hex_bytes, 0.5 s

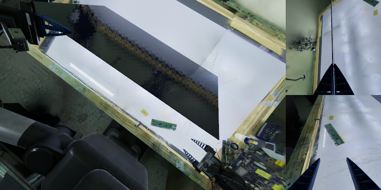R 165 652 -242, -67 56 48, 58 -1 82, 61. L -295 379 221, 81 58 2, -44 64 -62, 3. Camera 714, -11 99 2, 99 11 0

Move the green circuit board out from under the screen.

93C857B3DA6F7F866C61A800800800800800800FFF
